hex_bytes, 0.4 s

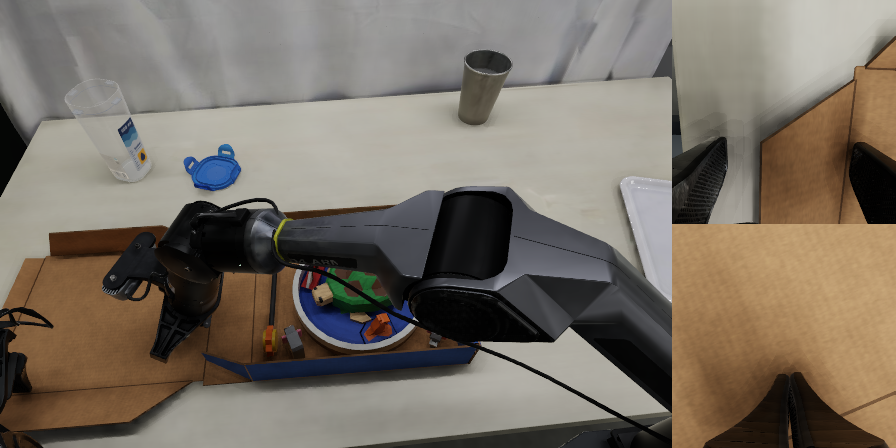R -209 532 268, -32 94 11, 31 -1 95, 0. L -397 525 129, -12 99 3, -7 -4 100, 70. Camera 548, -1 78 63, 100 2 0

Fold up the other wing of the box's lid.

800800800800800800FFF7F88018277F57FD7FD47D
